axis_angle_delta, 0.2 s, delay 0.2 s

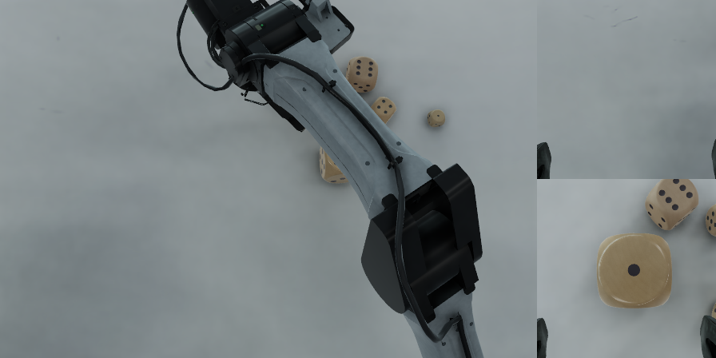R 458 -107 100, 35 -32 -88, -74 -67 -5, 93. L 275 350 310, 46 -2 -89, -3 -100 0, 98. Camera 48 7 972, 29 -9 -95, -2 -100 9

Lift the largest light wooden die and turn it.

right position: -0.3 -0.6 -0.1; rotation: -0.95 0.22 -0.21 2.9; gripper: 9.2
